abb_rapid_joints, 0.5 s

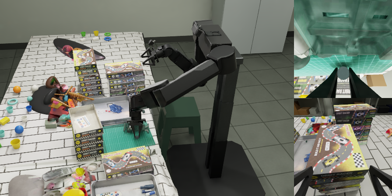R joints 3 8 -6 -137 -10 -2 65, 366 -241 236, 93 0 -36, 0 -100 -2, 99. L joints 76 -26 -118 72 59 -33 -76, 452 244 20, 2 51 -86, -100 5 1, 19. Camera 545 1630 1222, -9 -82 -56, -99 11 0
T_ROB_R: MoveAbsJ [3.3,7.5,-6.2,-136.9,-10.2,-1.8,64.9], vmax, fine, tool0;
T_ROB_R: g_MoveTo 99.3;
T_ROB_L: MoveAbsJ [76.4,-26.2,-118.3,72.4,59.4,-33.2,-76.0], vmax, fine, tool0;
T_ROB_L: g_MoveTo 19.4;

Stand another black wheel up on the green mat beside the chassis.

T_ROB_R: MoveAbsJ [2.9,7.7,-6.4,-137.2,-10.5,-1.9,65.6], vmax, fine, tool0;
T_ROB_R: g_MoveTo 99.2;
T_ROB_L: MoveAbsJ [76.3,-26.2,-117.8,72.5,59.1,-32.6,-75.6], vmax, fine, tool0;
T_ROB_L: g_MoveTo 7.9;
